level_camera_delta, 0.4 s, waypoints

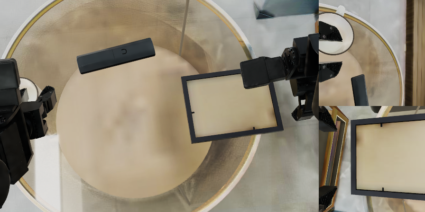R 288 893 271, 9 100 1, -14 0 99, 72. L -253 839 252, -7 79 61, 99 0 11, 9. Camera 920, 0 97 26, 100 0 0

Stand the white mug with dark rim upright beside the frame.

R500500501500500500499 L499500499500499500520
